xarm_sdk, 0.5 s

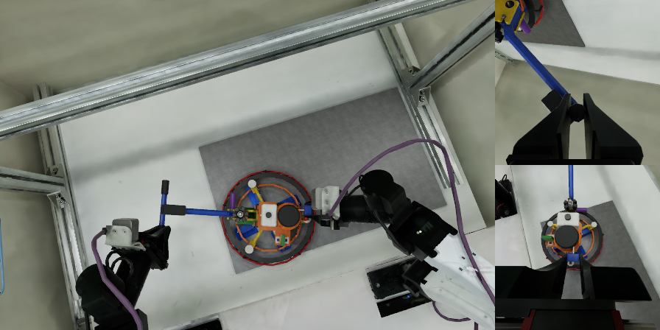R 236 -79 174, 27 82 -51, 95 -31 0, 24. L 287 251 197, 77 -43 -47, 32 90 -29, 16. Camera 233 70 956, 18 -5 -98, -28 -96 0
right.set_servo_cartesian([236.0, -79.4, 173.6, 179.7, -59.6, 72.1])
right.set_gripper_position(233)
left.set_servo_cartesian([286.8, 251.1, 196.7, -148.3, 56.2, -172.7])
left.set_gripper_position(155)

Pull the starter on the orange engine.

right.set_servo_cartesian([222.6, -112.5, 175.0, 179.3, -58.5, 71.8])
right.set_gripper_position(0)
left.set_gripper_position(4)
